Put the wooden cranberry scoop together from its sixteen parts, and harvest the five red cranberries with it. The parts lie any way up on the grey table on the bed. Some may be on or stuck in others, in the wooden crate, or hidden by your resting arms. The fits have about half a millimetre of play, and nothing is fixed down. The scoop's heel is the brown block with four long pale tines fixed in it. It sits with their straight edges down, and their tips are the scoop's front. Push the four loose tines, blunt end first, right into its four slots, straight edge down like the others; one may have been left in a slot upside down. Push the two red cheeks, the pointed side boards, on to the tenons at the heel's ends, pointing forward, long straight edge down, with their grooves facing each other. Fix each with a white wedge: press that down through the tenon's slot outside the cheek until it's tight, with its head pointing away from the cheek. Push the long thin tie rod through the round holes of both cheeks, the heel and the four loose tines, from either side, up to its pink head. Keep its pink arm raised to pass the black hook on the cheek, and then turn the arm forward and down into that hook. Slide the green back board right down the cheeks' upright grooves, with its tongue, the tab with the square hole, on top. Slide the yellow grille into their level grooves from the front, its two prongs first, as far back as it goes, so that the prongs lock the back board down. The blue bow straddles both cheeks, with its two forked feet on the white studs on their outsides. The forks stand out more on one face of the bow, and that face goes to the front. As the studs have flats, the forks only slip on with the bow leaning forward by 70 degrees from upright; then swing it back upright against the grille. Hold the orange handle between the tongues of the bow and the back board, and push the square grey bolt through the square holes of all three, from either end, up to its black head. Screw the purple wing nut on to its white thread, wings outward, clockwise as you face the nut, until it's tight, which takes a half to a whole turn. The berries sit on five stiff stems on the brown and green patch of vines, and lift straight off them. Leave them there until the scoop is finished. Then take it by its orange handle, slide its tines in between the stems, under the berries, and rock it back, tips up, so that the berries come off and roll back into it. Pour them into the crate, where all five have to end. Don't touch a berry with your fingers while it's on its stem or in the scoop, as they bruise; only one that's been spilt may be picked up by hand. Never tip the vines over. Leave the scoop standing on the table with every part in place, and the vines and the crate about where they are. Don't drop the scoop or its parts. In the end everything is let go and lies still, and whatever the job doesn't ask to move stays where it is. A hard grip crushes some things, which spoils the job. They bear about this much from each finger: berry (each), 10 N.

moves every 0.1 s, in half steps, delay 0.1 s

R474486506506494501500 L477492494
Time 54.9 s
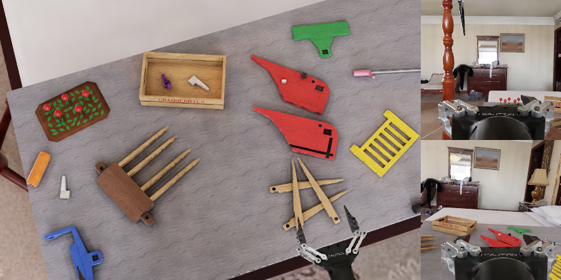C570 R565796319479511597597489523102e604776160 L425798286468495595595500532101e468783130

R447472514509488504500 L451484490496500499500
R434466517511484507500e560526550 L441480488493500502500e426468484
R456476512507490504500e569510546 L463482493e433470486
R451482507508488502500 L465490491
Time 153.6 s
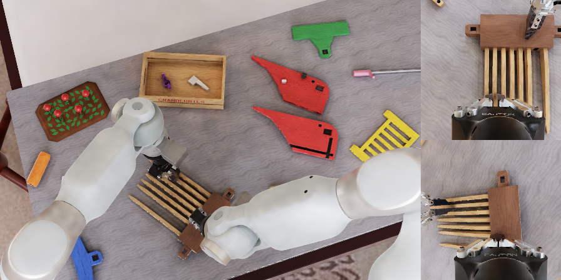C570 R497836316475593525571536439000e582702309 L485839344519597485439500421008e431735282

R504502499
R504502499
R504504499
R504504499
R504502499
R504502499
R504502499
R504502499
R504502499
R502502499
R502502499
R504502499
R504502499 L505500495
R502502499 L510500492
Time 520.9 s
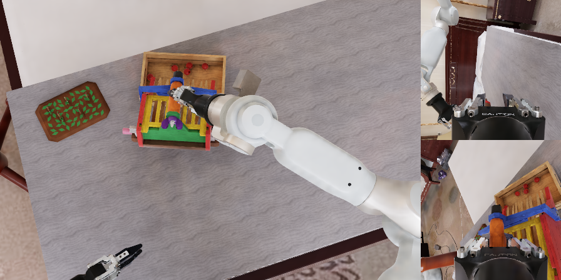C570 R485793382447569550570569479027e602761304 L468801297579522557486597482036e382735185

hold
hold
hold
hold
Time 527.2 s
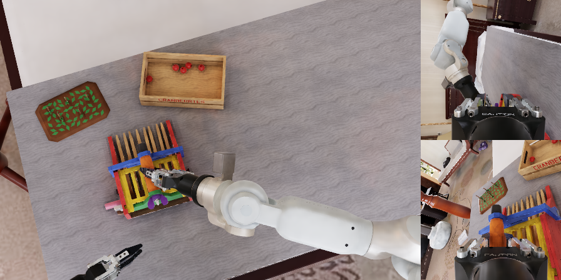C570 R468814345427554542566572523027e610779291 L468801297579522557486597482036e382735185

R500506500
R500506500
R500506500
R500506500
R500504498
R500504498
R502504499
R500504498
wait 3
R500502498498500501520
R500502498500500502520
R502502500500500500516
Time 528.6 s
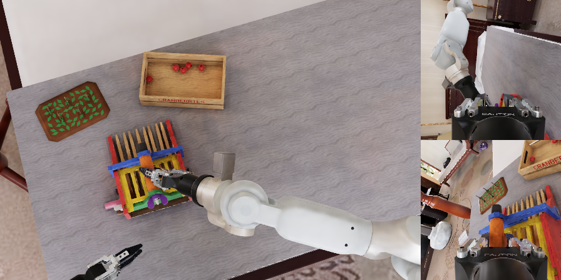C570 R468814344427553542566572522041e610779291 L468801297579522557486597482036e382735185

R503500503500500500505
hold
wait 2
R521484489
R545468476
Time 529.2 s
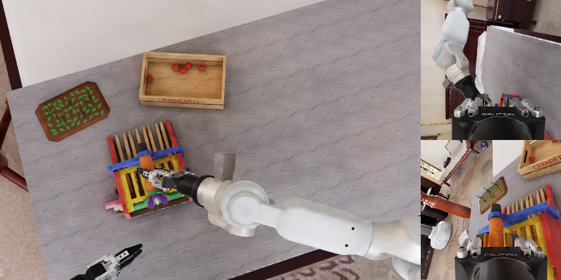C570 R470813344427554542566572522045e612778289 L468801297579522557486597482036e382735185

R553458470
R551458469
R537448476
R524440485
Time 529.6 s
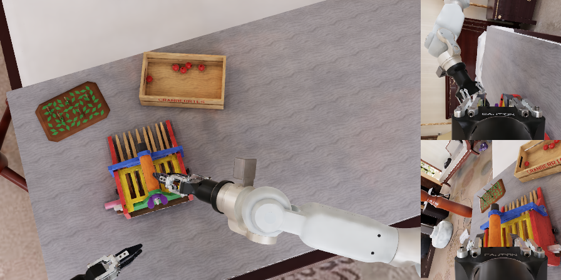C570 R480805338427554542566572521045e620773287 L468801297579522557486597482036e382735185

R508426494e501492504
R500424500e491496512
R494450499
R496480499
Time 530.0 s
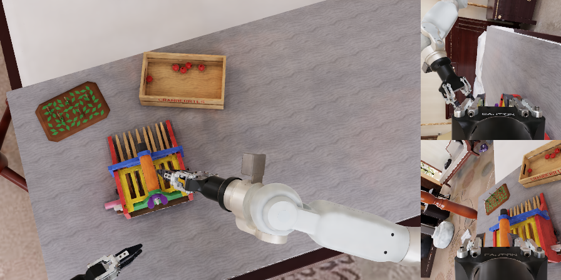C570 R481792338427553542566572522045e622771287 L468801297579522557486597482036e382735185

R499498498
hold
hold
hold
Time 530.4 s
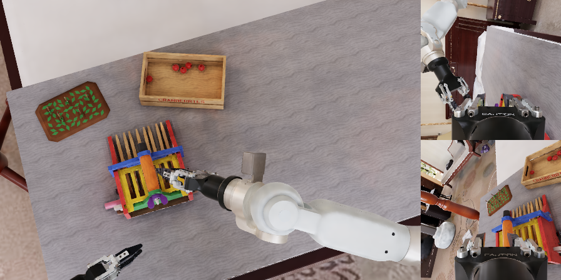C570 R481792338427554542566572522045e621771287 L468801297579522557486597482036e382735185

hold
hold
hold
hold
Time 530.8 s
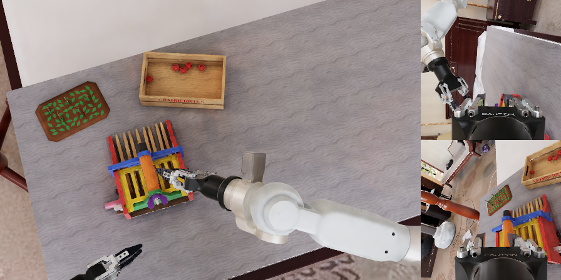C570 R481792338427554542566572522045e621771287 L468801297579522557486597482036e382735185

hold
hold
hold
hold
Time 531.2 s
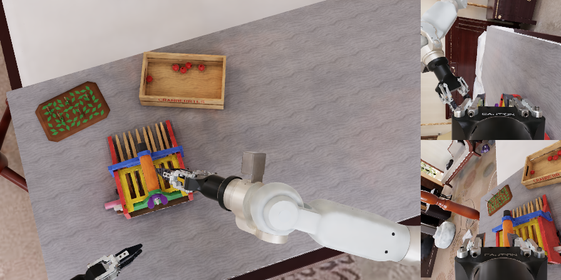C570 R481792338427553542566572522045e621771287 L468801297579522557486597482036e382735185

done
